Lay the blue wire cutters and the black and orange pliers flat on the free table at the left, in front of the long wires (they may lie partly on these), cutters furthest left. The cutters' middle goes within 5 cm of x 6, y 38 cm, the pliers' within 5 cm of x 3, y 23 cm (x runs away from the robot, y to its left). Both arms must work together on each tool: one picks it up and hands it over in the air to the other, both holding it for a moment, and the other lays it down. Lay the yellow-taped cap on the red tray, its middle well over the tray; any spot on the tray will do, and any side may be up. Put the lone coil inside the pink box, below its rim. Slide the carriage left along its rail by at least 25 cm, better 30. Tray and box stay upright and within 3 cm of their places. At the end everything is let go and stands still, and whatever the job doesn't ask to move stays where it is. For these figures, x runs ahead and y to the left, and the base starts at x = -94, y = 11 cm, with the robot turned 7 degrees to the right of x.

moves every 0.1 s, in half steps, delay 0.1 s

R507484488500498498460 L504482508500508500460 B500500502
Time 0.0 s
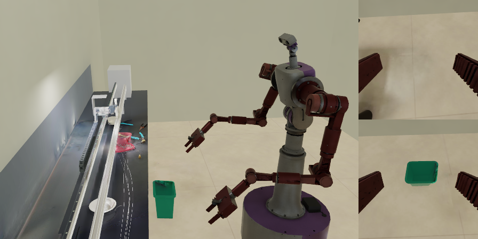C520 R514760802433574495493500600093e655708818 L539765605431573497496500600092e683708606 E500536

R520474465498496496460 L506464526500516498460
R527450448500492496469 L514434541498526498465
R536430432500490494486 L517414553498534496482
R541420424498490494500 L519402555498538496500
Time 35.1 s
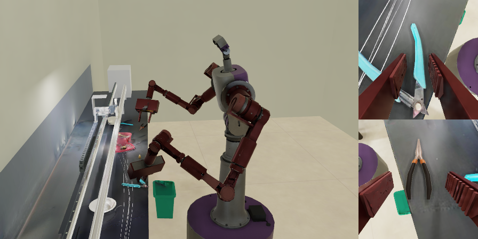C520 R437705795483577439403498524066e529688829 L453707603471581551587500550027e551691548 E500536

R497526486 L516424499498508500508
R498516492500500500460 L501428542500518502500
R500504498500500500460 L491440582500526502500
R500500500500500500460 L488446597500528502500
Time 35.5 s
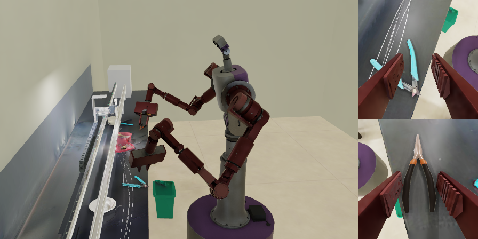C520 R436709792483577438403498524041e529689827 L456693607476582552591500542034e542687547 E500536

R500500500500500500461 L486448599500526502500
R500502500500500500461 L486454589500524500500
R502502500500500500461 L489460581500522500500
L492470558500516500500
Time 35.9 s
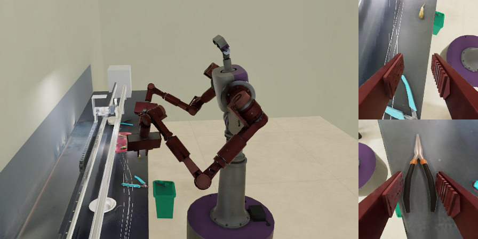C520 R435709792483577438403498524040e529689827 L453683626486582556597501524034e526682556 E500536

L496480538500510500500
L497490518
L500496506
hold
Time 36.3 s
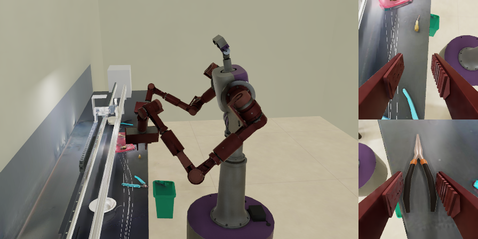C520 R435709792483577438403498524040e529689827 L452680633489582557598501518034e519679561 E500536

hold
R500478498 L493500516
R502456496 L486500533500504500500
R505432480 L474498558500508500500
R508414464500498500490 L467498580500510500500
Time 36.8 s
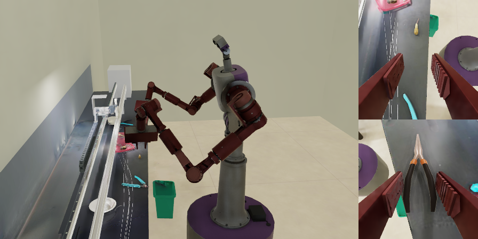C520 R437704791484577439403499524040e527688826 L450680639491582557599500515034e516678565 E500536

R509438424500492500490 L464496584500510500500
R507470390500490500490 L467496580500510500500
R508480378498490500490 L476496559500506500500
R508482376498490500490 L484498539500504500500
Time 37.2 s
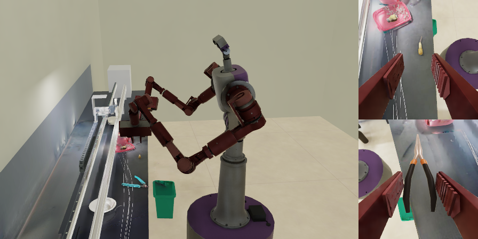C520 R438692774487577438402499520040e521688819 L443679656495582557600500508034e508673575 E500536

R508484376500490502490e473506448 L491500519
R506486376500490502490e471502448 L498500506
R506490376500490500490
R504490374500490500490
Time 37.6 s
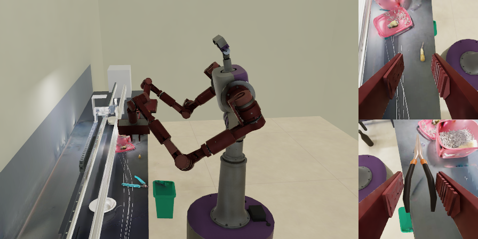C520 R440689747491577437401499513040e515689807 L441679660496582557600500507034e506671579 E500536

R502494376500492500490
R500496376500492500490
R500498376500492500490
R500498374498492500490
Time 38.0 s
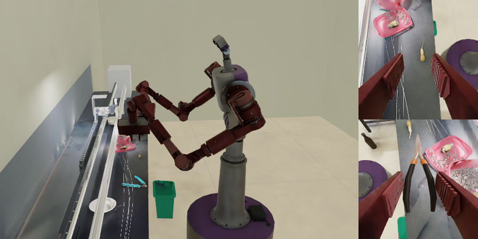C520 R440688720495577437400499507040e508688792 L441679660496582557600500507034e506671579 E500536

R498498376498492500490
R498498376500492500490e484484409
R499496384500492500490e488482409
R503496388500492500490
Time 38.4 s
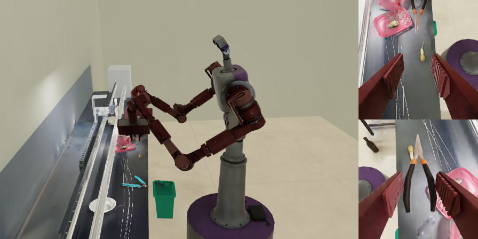C520 R439688694499577436400499501040e504685775 L441679660496582557600500507034e506671579 E500536

R501498420500494500490
R499498450
R502500474
R500500494e505502486
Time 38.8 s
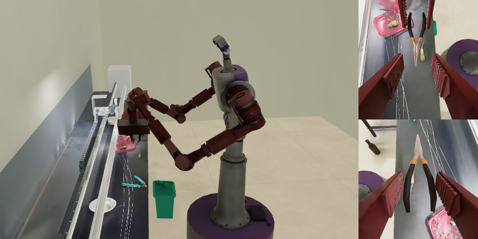C520 R439688679501577436400499498040e502682765 L441679659496582557600500507034e506671578 E500536

Re505502488
hold
hold
hold
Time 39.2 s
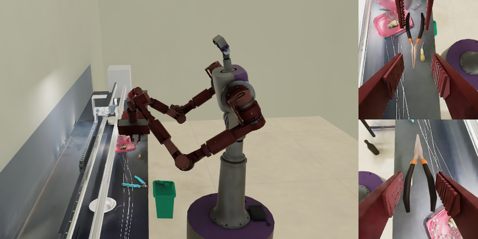C520 R438688678500577436400498498040e502682763 L441679659496582557600500507034e506671579 E500536

L495516516
L490532529502502500500
L492536532
L494534530
L497530524
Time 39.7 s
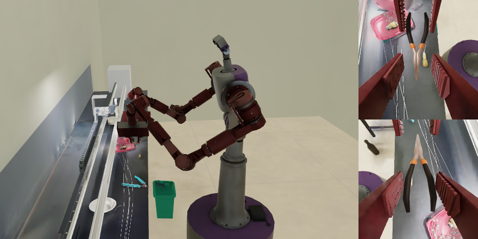C520 R438688678500577436400498498040e502682763 L439685665496581558600500506034e506673581 E500536

L499526518
L499514510500502500466
L500504504500502500466
L500500500500500500487
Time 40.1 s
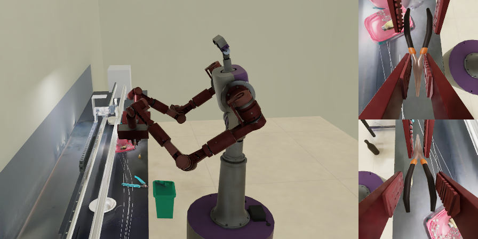C520 R438688678500577436400498498040e502682763 L439689668497581558600500505014e507674584 E500536

L500500498500500500487
L500500500500500500487
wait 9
R500502500500498500524
R500500500500498500524
R500500500500500500517
hold
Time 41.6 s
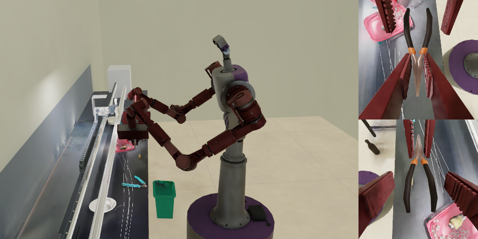C520 R439688678501577436400499497063e502682763 L439689668497581558600500505014e507674583 E500536

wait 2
R499486512 L505502480
R500472526 L508502460
R495456548496508502469 L512512433
R488446565494514506469e507508514 L518520411
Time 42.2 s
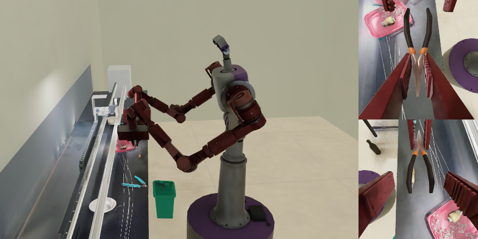C520 R439683682500577436400498498052e503682765 L440689663496581558600501505014e509676580 E500536

R481450579485534511492e539538520 L522534397498496498490
R474458589477552515500 L523542391
R474464593477554517500 L520552409
R472466594477554515500 L515560427
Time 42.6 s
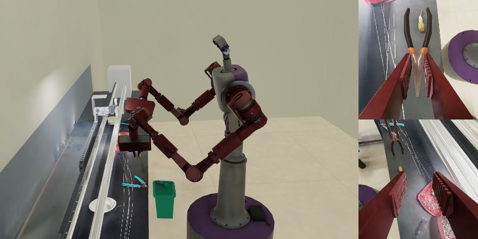C520 R434672699474567430404491527032e511690770 L444697641496582557600500506014e518681568 E500536

R472464594475554516500 L511554453
R474466595477556517500 L505544478
R474466597477556515500 L503534492
R474464597477554517500 L502524496
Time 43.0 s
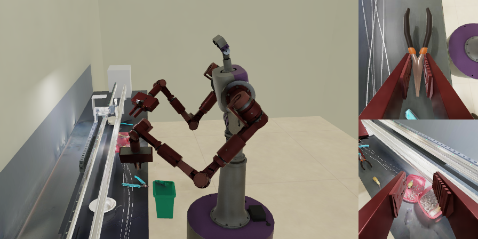C520 R428663720438548438426489566032e528700774 L446707632496582557600500506014e526685563 E500536

R474466595477554517500 L500512498
R474466595475554516500 L500504500
R463468574481542513500
R454470555488530507500
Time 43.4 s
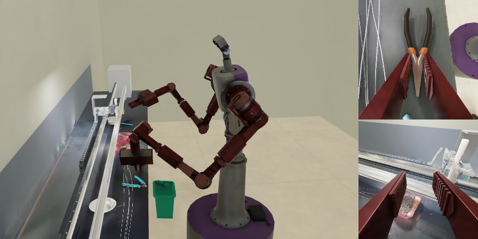C520 R421655740413530462459495591032e542705770 L447709632496582557600500506014e527686563 E500536

R458476533494516504500e472492496
R465484516e463492514
R480492507
R494498502
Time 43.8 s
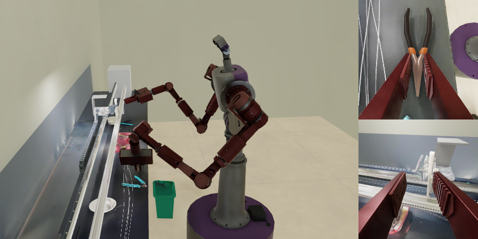C520 R413650747408526470469498595033e539704768 L446709633497582557600500506014e526686563 E500536

hold
hold
R480498501 L500500500500498500514
R460498502 L500500500500498500513
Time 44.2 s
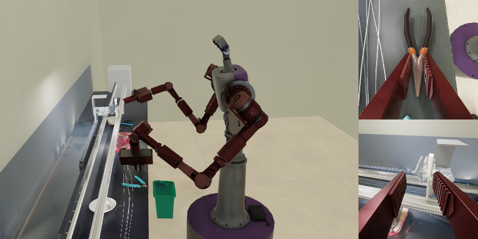C520 R412651747408526470469499595033e537703768 L446709633496582557600500506017e526686563 E500536

R448498499 L501482486500500500507
R444498497 L502462472
R448498493 L523434459
R452498491 L543412451
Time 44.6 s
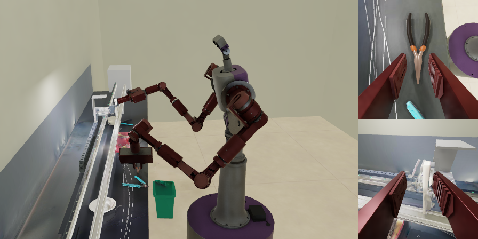C520 R401651747408526470469499595033e531701768 L447703629496582557600500507027e526685561 E500536

R475498482 L563416460
R494498474 L580426471
R502500460 L563448480
R505500452 L541468486
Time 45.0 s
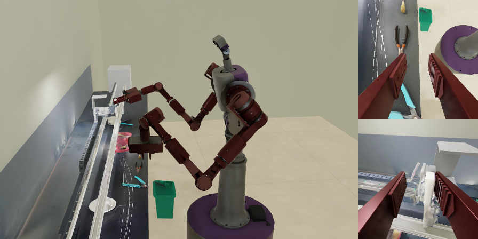C520 R396650744408526472471498596033e528699765 L461686621496582557600501507027e528683555 E500536

R507500440 L520484493
R508500430 L504496498
R508498426e501500488
R508498426e498500496
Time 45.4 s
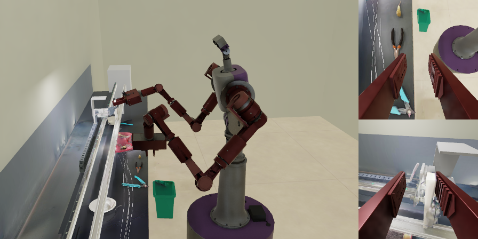C520 R397650734407526473472497596034e530698760 L464683621496582557600501506027e528683553 E500536

R508500430
R508500428
R510500428
R510498428e490498497 L502500496
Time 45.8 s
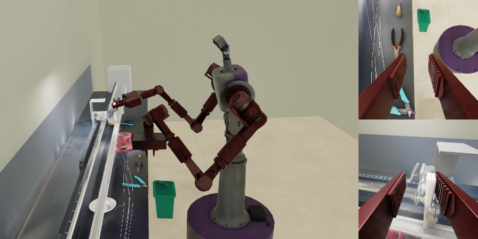C520 R399650721407526473472497596034e530698756 L464683621496582557600501506027e528683553 E500536

R508500428e484498507 L502500496
R508500428
R508498428
R508500426e484492493
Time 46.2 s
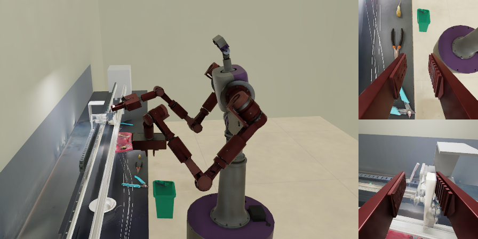C520 R400650707407526473472497596034e529696754 L464683621496582557600501506027e528683554 E500536

R510500428e478494505
R508498430
R508500428
R510500426e478488491
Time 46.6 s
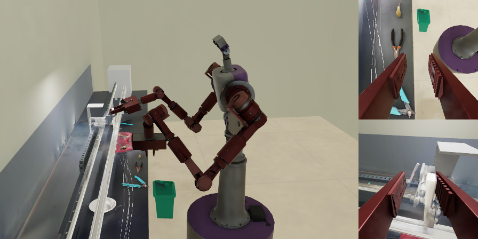C520 R401650694407526473472497596034e526694751 L464683621496582557600501506027e528683554 E500536

R510500428e470488500
R508498430
R510498428
R510500426e479482485
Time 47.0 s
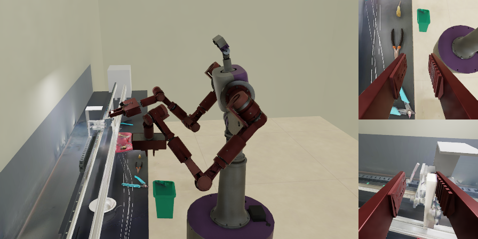C520 R403651681407526473472497596034e523691748 L464683621496582557600501506027e528683554 E500536

R510500426e470480491
R510498428
R509498440
R509498448 L502502496
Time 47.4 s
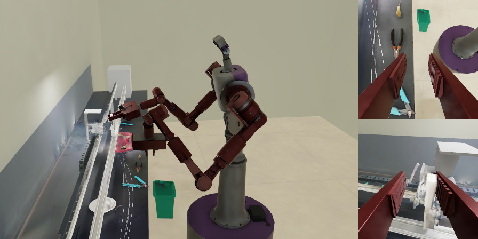C520 R404651668407526473472498596034e520688744 L464683621496582557600501506027e528683554 E500536

R503500482e479494513
R501500516e474506537
R499502514
hold
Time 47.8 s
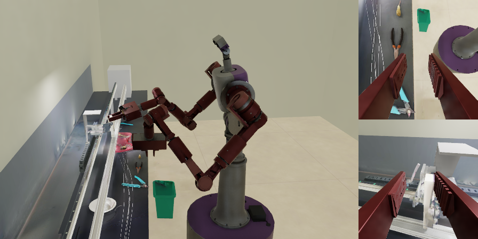C520 R405650664408525471470499595033e517687745 L465683621496582557600501506027e528683553 E500536

hold
hold
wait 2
R520500501
R540500504
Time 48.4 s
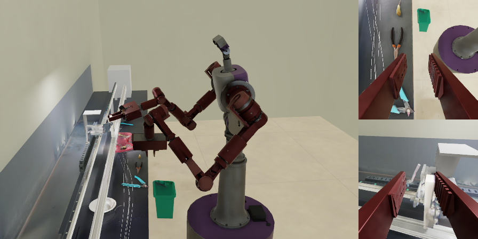C520 R406649664408525471469499595033e517687745 L465683620496582557600501506027e529683553 E500536

R564502506
R582502507e525526517
R566502506e511518521
R544500505
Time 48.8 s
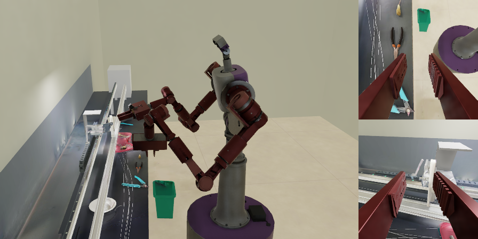C520 R420649665408525470469499595033e522691747 L465683620496582557600501506027e529683553 E500536

R522502501
R504502498
hold
hold
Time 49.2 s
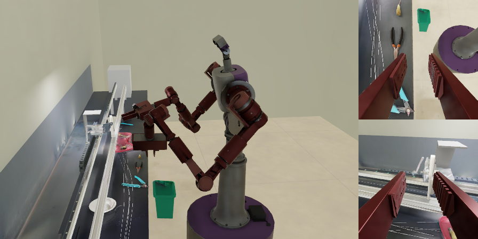C520 R423649666408525470469499595033e523692748 L465683620496582557600501506027e529683553 E500536

hold
hold
hold
hold
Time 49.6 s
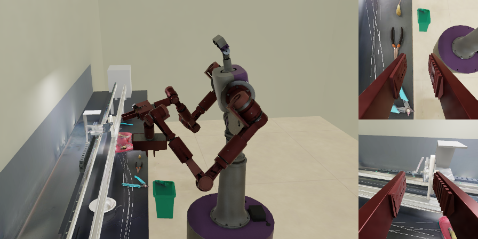C520 R423649666408525470469499595033e523692748 L465683620496582557600501506027e529683553 E500536

hold
hold
hold
hold
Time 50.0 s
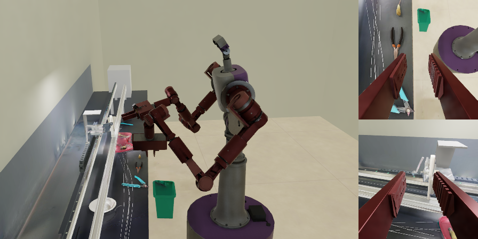C520 R423649666408525470469499595033e523692748 L465683620496582557600501506027e529683553 E500536

hold
hold
hold
